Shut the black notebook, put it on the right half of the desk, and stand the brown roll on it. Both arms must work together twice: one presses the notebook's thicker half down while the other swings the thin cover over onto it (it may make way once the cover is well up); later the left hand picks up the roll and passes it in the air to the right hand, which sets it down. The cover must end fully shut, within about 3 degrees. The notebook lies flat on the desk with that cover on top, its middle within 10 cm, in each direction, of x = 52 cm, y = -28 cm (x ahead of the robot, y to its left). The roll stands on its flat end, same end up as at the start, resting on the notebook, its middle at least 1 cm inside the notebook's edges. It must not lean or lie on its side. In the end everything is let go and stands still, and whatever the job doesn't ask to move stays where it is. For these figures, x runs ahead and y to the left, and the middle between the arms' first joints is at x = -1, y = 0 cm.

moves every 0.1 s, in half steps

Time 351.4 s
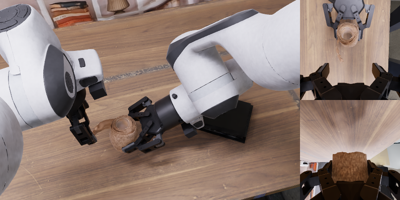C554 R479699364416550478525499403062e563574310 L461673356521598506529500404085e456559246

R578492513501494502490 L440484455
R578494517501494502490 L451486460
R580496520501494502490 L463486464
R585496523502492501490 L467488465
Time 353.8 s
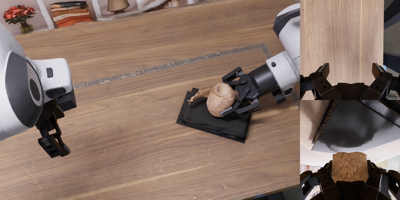C554 R542708395416550479524500403062e584589326 L450670348520598506527501404085e456558238

R510534501499492502490 L501502504
R510534503499492502490
R510532503501492502490
R510534503501492502490
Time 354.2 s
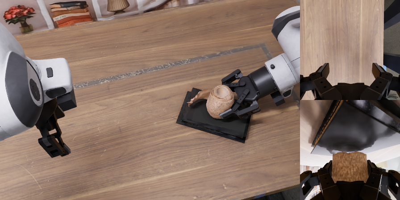C554 R542710396416550478525500403062e585591328 L450670348520598506527501404085e456558238

R510536501500494500490
R510532501500494500490
R510526503500494500490
R511522505502494501490
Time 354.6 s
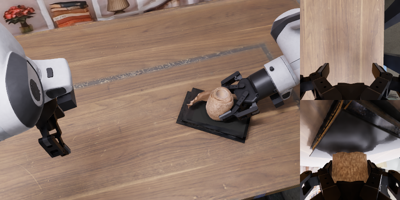C554 R542712395416550478525499403062e585592328 L450670348520598506527501404085e456558238

R511520505502494501490
R511520503502494501490
R510522503502494501490
R510520503
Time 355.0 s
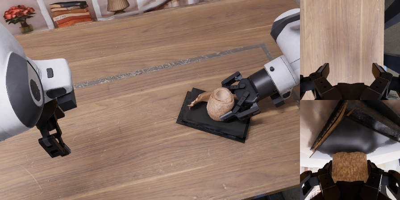C554 R543713395417550477527500404062e585593329 L450670348520598506527501404085e456558238

R505514504
R501506502
R501506502
R501506502
